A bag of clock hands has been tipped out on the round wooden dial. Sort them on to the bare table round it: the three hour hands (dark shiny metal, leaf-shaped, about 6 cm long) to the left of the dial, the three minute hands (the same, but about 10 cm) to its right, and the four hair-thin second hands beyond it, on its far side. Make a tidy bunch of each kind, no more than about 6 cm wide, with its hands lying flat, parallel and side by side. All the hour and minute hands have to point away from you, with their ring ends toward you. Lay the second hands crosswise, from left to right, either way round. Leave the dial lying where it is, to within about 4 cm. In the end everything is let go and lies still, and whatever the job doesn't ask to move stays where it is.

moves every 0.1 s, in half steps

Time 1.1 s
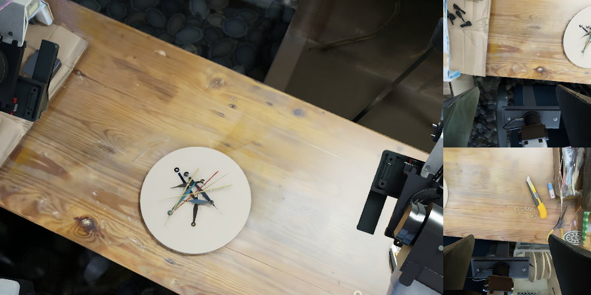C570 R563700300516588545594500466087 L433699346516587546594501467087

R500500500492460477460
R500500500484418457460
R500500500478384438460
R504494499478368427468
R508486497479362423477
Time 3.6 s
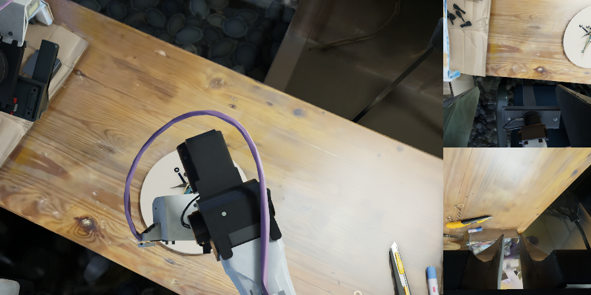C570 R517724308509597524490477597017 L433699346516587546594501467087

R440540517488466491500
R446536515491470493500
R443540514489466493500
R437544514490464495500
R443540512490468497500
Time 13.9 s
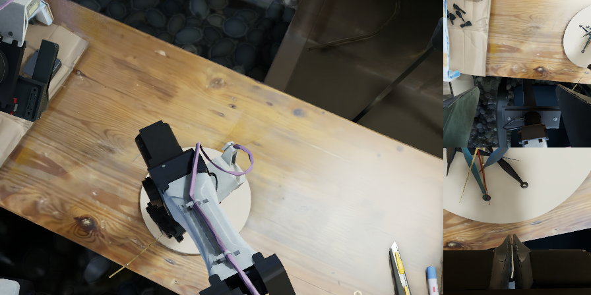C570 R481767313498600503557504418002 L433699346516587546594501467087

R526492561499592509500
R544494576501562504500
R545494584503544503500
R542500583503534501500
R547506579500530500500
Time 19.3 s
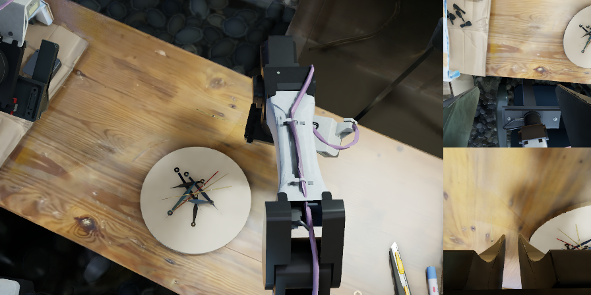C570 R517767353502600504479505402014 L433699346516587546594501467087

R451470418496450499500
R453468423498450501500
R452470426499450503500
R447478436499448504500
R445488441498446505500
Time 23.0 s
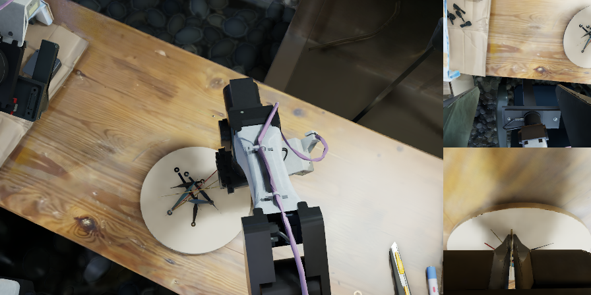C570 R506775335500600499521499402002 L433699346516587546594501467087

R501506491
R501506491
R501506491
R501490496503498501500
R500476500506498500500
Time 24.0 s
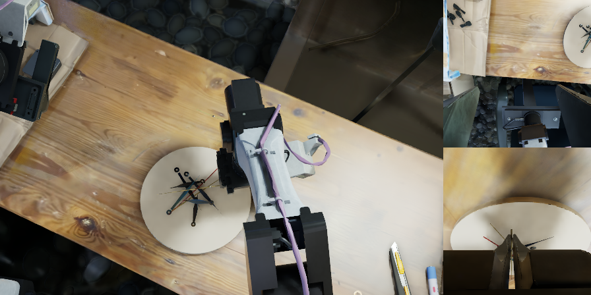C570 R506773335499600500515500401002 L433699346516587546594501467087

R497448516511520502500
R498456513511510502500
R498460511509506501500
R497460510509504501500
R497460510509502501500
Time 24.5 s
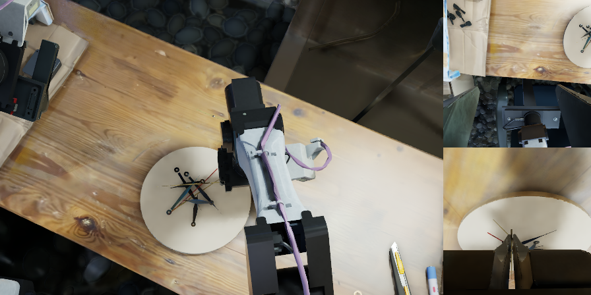C570 R506771335499600501509501400002 L433699346516587546594501467087

R498464511509502501500
R498474511507500502500
R497486510
R498492507
R499496504
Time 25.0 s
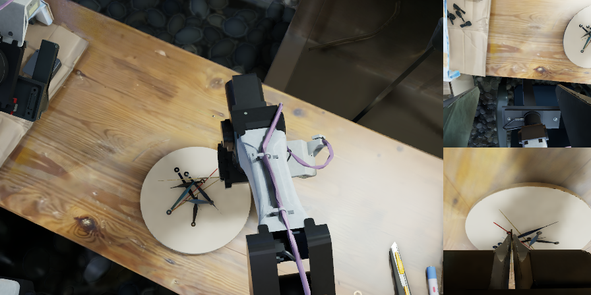C570 R505767336499600505508505400002 L433699346516587546594501467087

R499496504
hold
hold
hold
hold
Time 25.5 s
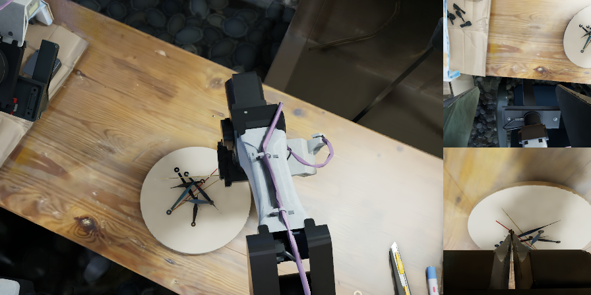C570 R505767337499600505508505400002 L433699346516587546594501467087

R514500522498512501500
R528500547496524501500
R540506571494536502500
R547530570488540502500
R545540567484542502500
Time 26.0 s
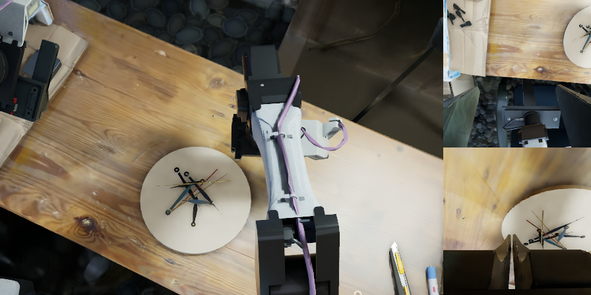C570 R512762348499600505492505400002 L433699346516587546594501467087

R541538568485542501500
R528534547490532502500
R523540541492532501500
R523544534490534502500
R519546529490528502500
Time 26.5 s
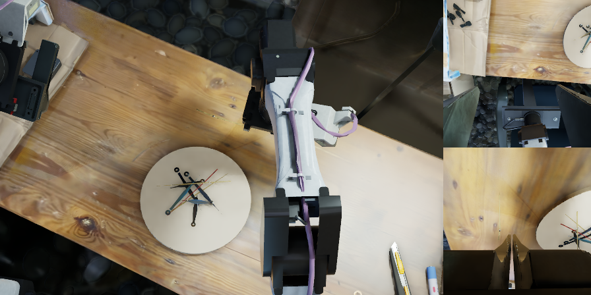C570 R517763359499600503472503404002 L433699346516587546594501467087

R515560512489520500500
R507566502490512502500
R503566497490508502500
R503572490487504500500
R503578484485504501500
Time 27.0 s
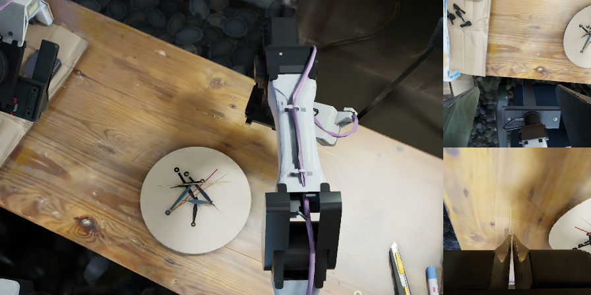C570 R518765362499600505467504406002 L433699346516587546594501467087

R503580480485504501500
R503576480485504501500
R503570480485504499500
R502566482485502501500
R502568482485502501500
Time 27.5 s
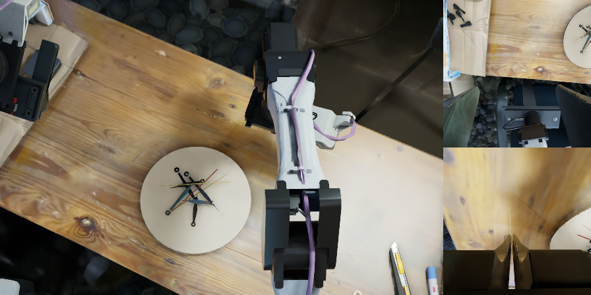C570 R518768362499600504467504406002 L433699346516587546594501467087

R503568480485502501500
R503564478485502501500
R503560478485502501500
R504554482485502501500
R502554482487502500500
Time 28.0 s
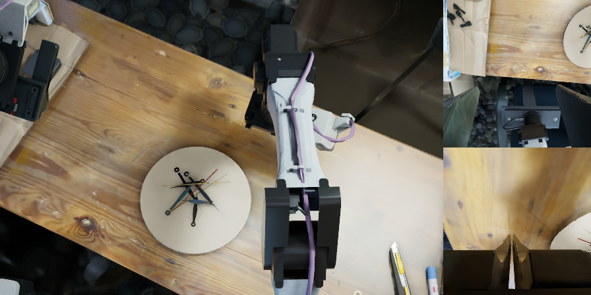C570 R518770362499600503467503406002 L433699346516587546594501467087

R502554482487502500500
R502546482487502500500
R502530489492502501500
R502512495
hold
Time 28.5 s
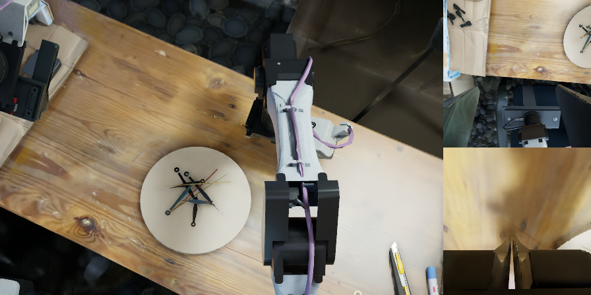C570 R519777359499600497466497406002 L433699346516587546594501467087

hold
R497496503
R497496503
R497496503
R499496503
R499496503
R499496503
R499496503
R499496503
R499496503502500499510
R499496503502500499510
R499496503502500499506
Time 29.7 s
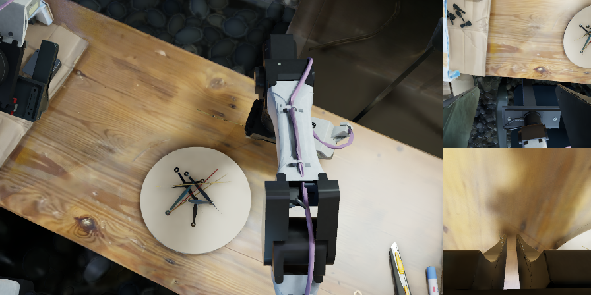C570 R519777359499600497466497406011 L433699346516587546594501467087

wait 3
R499474504504500501500
R501450508510500498500
R499422504513500500500
R499398504517500500500
R474400488515492499505
R450422473510484498505
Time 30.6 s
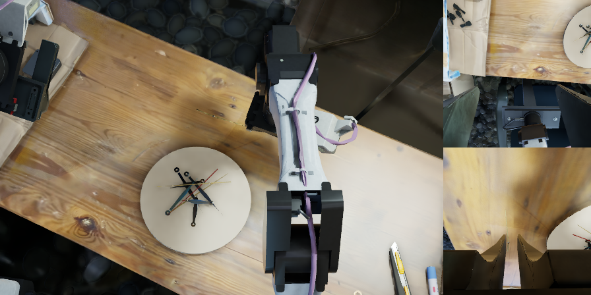C570 R518766360499600504466504406014 L433699346516587546594501467087

R438450458501480497500
R423474447497476497500
R422482443495474498500
R430480448497476497500
R431476450499476498500
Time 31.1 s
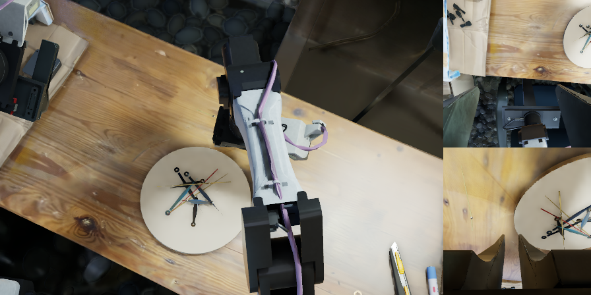C570 R503764351499600501479500402015 L433699346516587546594501467087

R429478449501474497500
R431480450499474498500
R430482453501474497500
R429486451501474497500
R434488452499474498500
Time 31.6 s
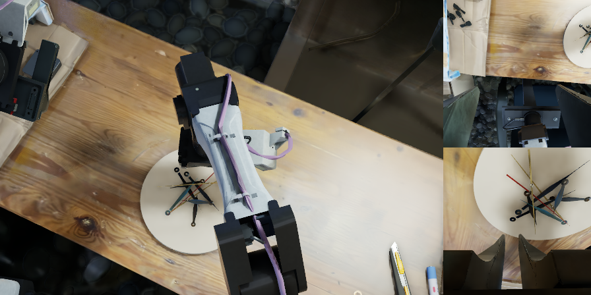C570 R488764341499600498494498400015 L433699346516587546594501467087

R439490456502474499500
R450494463502476499500
R460496466500478500500
R470492475500482500500
R481500483502486499500
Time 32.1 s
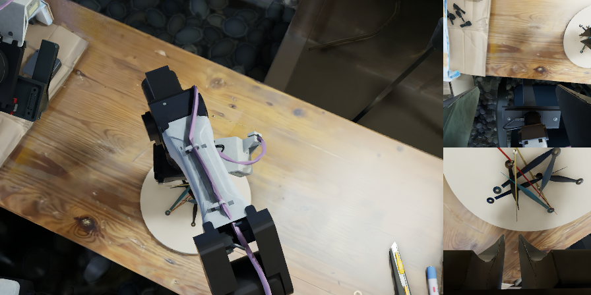C570 R479765336500600497505497400015 L433699346516587546594501467087

R490508489502490499500
R496512489502492499500
R498510488500494500500
R498510488500494500500
R497508491500494500500
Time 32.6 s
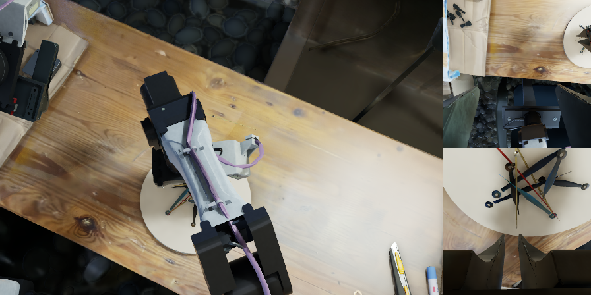C570 R479768335500600498506498400015 L433699346516587546594501467087

R497510491500494500500
R497508491500494500500
R498506488499494498500
R498502488497494499500
R498500490499494498500
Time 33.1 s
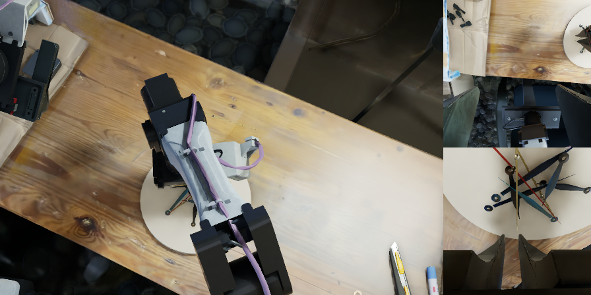C570 R479770335500600498506498400015 L433699346516587546594501467087

R497500491499494498500
R497500491499494498500
R497500491499494498500
R500500494
R501498497
R502496499
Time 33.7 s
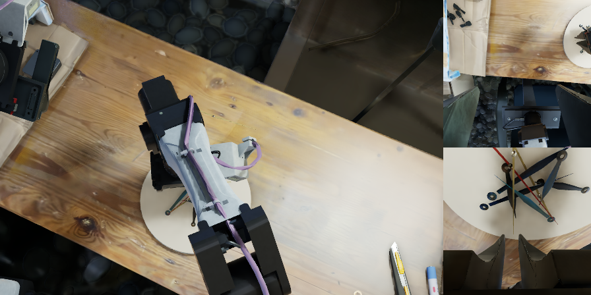C570 R478770334500600497509497400015 L433699346516587546594501467087

R503496501
R503496501
R503496501
hold
hold
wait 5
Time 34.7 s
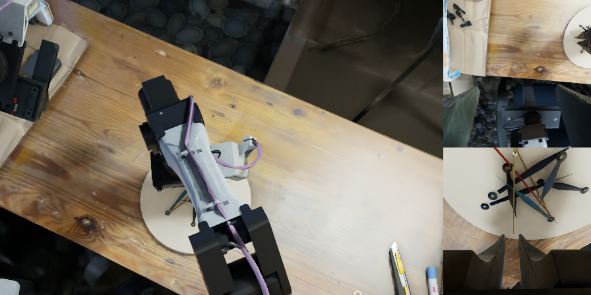C570 R478770334500600498509498400015 L433699346516587546594501467087

hold
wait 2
R499504498
R497508497
R497512497
R496512499
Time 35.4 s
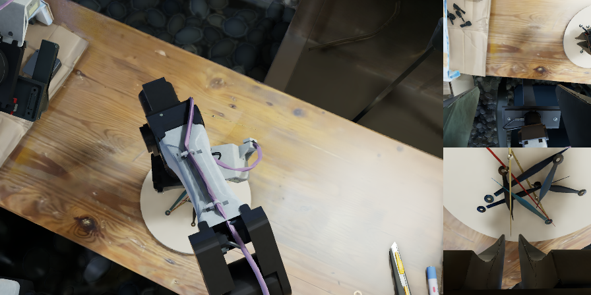C570 R478771334501600497509497400015 L433699346516587546594501467087

R496514501
R498516501
R498518501
R497522499
R498518501
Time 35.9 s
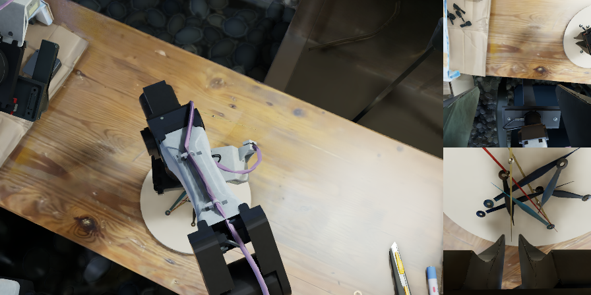C570 R478773334500600498509498400015 L433699346516587546594501467087

R497514499
R497512499
R497512499
R498510501
R498510501
R497510499
R497510499
R499510498
R502510499
R502510499
R502510499
R502510499
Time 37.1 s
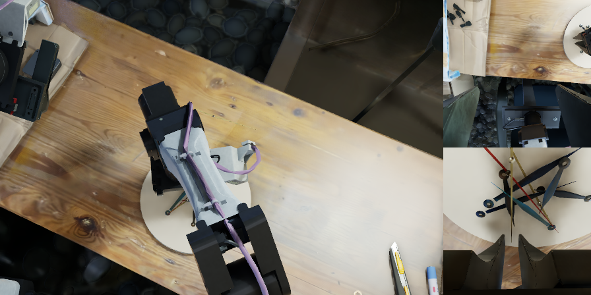C570 R478773334500600498510498400015 L433699346516587546594501467087

R502508499
hold
hold
hold
hold
R500500500501500502490
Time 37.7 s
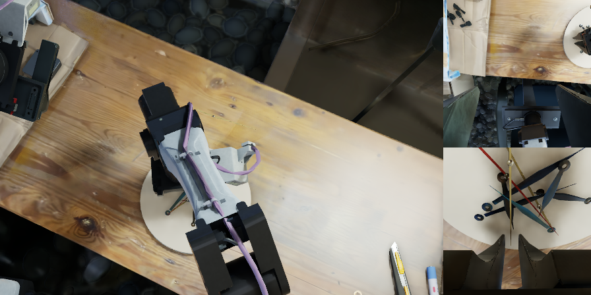C570 R478774334500600498509498400013 L433699346516587546594501467087

R500500500501500502490
hold
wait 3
R497482503503500503500
R496468506506500504500
R496456508508500505500
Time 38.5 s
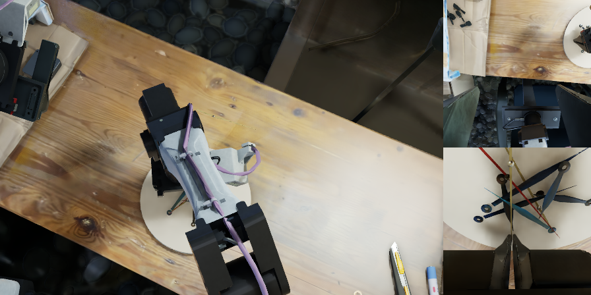C570 R478775333500600498509498400002 L433699346516587546594501467087

R495444508511500507500
R493434515513484506500
R493428522513468506500
R492436524513470506500
R490448525513478506500
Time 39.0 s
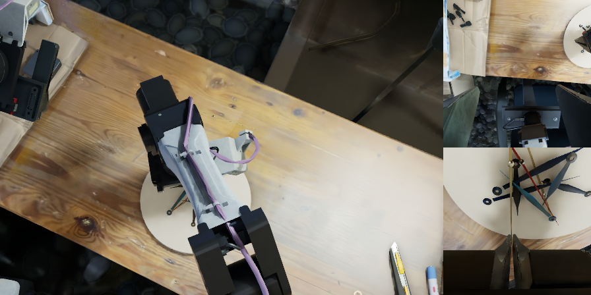C570 R477769334499600500519501402002 L433699346516587546594501467087

R495464515510488505500
R497466514508494505500
R497468514508496505500
R497468514508496504500
R495468515508498505500
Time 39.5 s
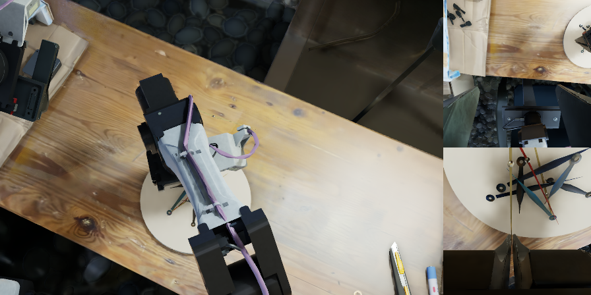C570 R477768335499600502523502403002 L433699346516587546594501467087

R496472512506500504500
R498480507
R499488503
R500494500
hold
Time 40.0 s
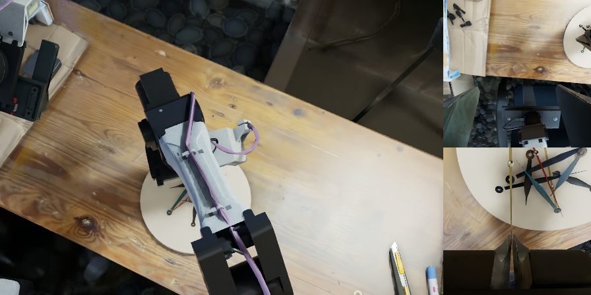C570 R477765336497600504523504403002 L433699346516587546594501467087

hold
hold
hold
R500500500503452497500
R500500500504406494500
R500506500504368492500
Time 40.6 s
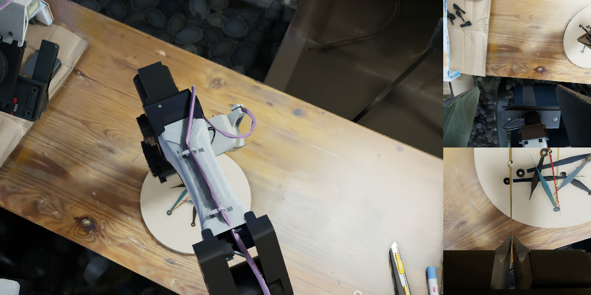C570 R476760337496600507545509411002 L433699346516587546594501467087

R502526495500348487500
R506546487496340482500
R505548485495334481500
R502542489498332482500
R497538491500330483500
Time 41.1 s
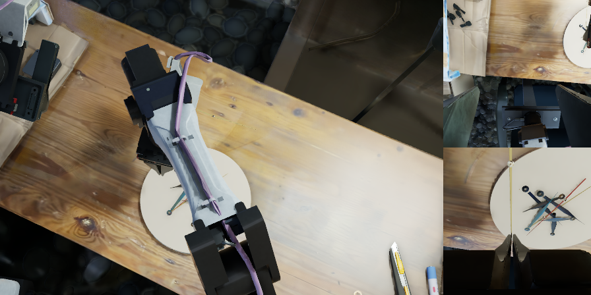C570 R478760338496600507599505485002 L433699346516587546594501467087

R520538503498360484500
R550538520498394484500
R567538533498420484500
R581538541498434484500
R586538544498440482500
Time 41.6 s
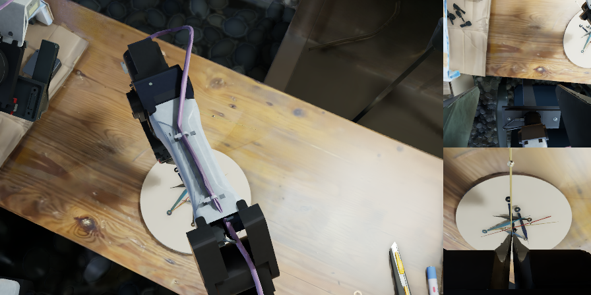C570 R486760343496599510589499545002 L433699346516587546594501467087

R583540542498440482500
R578542540498440482500
R578542540497440480500
R579542542497442480500
R578542546498442482500
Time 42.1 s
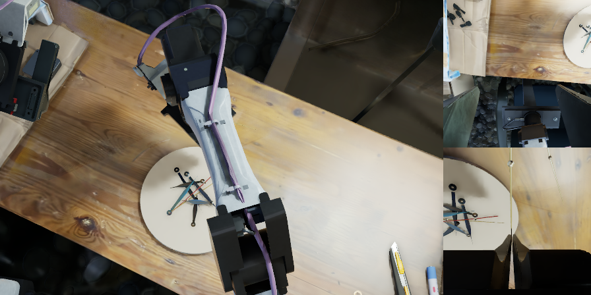C570 R502760351500599512569491571002 L433699346516587546594501467087

R578544546498444482500
R576546547498444482500
R552544532495458485500
R542550527495458485500
R537554525495456485500
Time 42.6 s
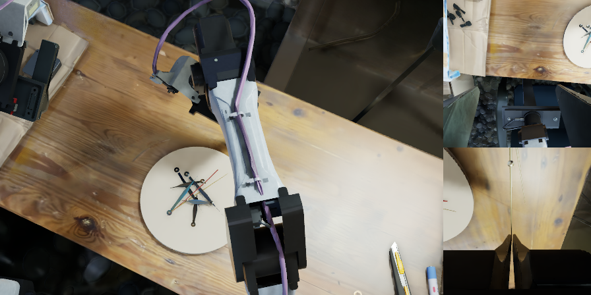C570 R513761359502599516546484587002 L433699346516587546594501467087

R530554519493464486500
R524570502489476487500
R515582495488488490500
R508588487485494493500
R507582483485496493500
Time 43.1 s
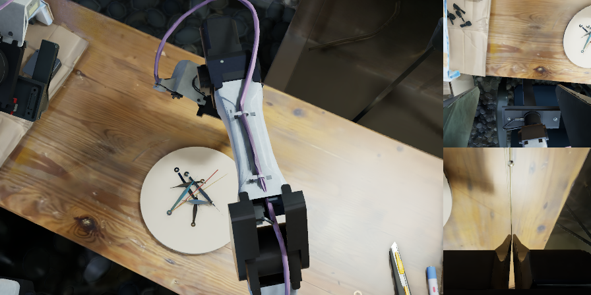C570 R516764362503598520535480592002 L433699346516587546594501467087

R507580483485498495500
R506580481485498495500
R506576481485500495500
R506574481485500495500
R506576481485500495500
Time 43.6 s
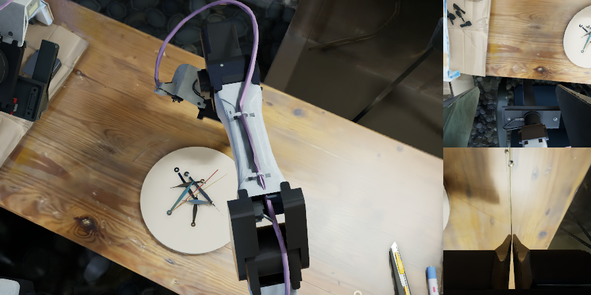C570 R516767362503598520534480592002 L433699346516587546594501467087

R506576481485500495500
R507572478485500495500
R507568478485500495500
R507562478485500495500
R506558481485500495500
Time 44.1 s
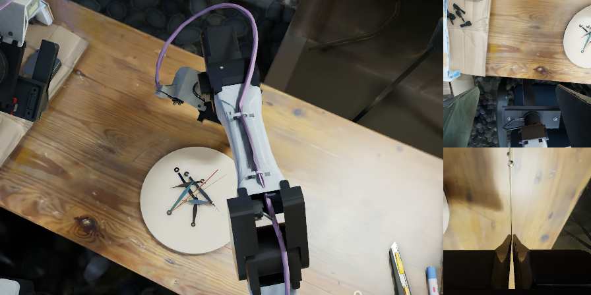C570 R516769362503598519534481592002 L433699346516587546594501467087

R507558483485500495500
R507552483487500494500
R504534488492500496500
R501510497
R499496503
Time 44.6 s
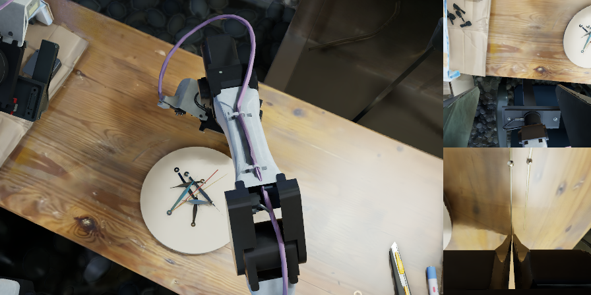C570 R517777360506599513534486593002 L433699346516587546594501467087

R499496503
R499496503
R499496503
R498496501
R498496501
R498496501
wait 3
R498496501500500500512
R498496501500500500512
R498496501500500500507
hold
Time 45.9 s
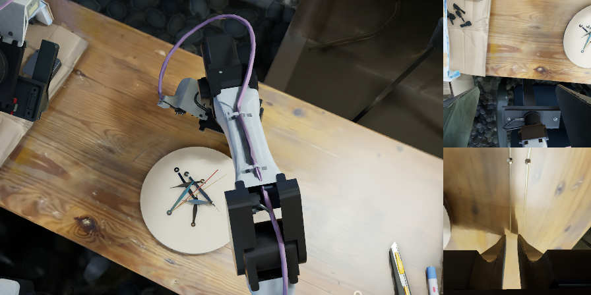C570 R517777360506599513534486593013 L433699346516587546594501467087

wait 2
R498472507507500502500
R498448511511500502500
R500424506513500502500
R499398504518500502500
R498408507519546512500
R500434506518592521500
R498466507515630529500
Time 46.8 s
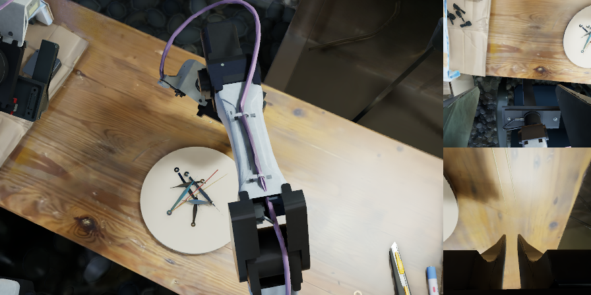C570 R517764360505598519554481582013 L433699346516587546594501467087

R502486506512650534500
R494502496505630530500
R483508483496602525500
R473504478494578519500
R468500482495568517500
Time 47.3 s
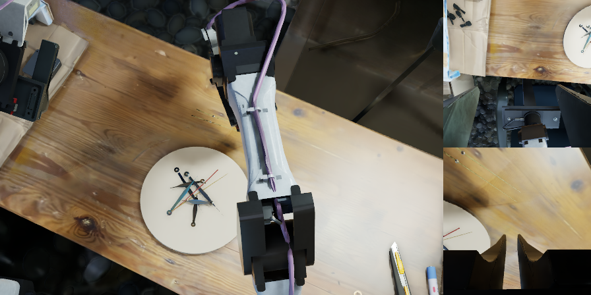C570 R516761357506598517595489529013 L433699346516587546594501467087

R466502482495562515500
R466502482495560515500
R463506481495558515500
R460508478495556515500
R458508473492556513500
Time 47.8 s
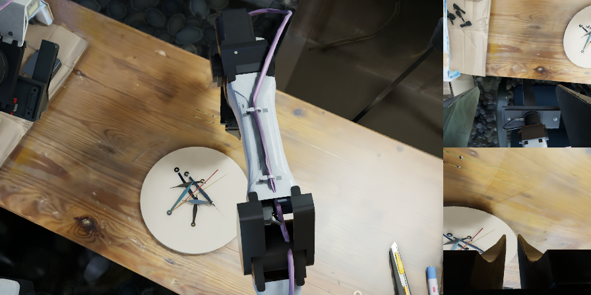C570 R513761353506599511600495494013 L433699346516587546594501467087

R456506467490556514500
R456500467492556513500
R456496467494556513500
R457488469496556512500
R456480473498556511500
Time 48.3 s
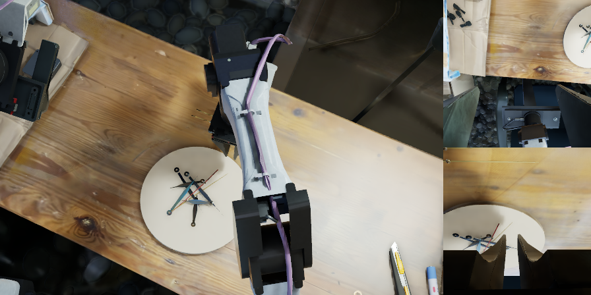C570 R508765347504600502593496463013 L433699346516587546594501467087

R458482477499556509500
R458486477499556509500
R463494479496556508500
R467496484496556508500
R474502492500542506500
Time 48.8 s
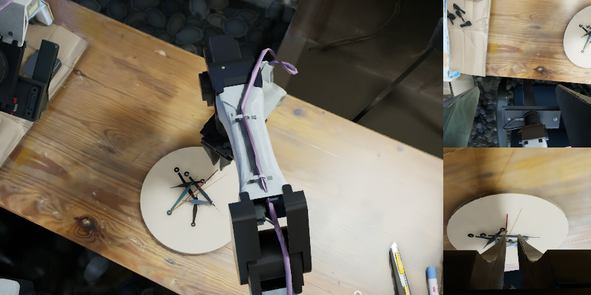C570 R503767342503600496576495435013 L433699346516587546594501467087

R480504497504528505500
R483502500504514505500
R486496497504508505500
R487496498504504505500
R486500497504504505500
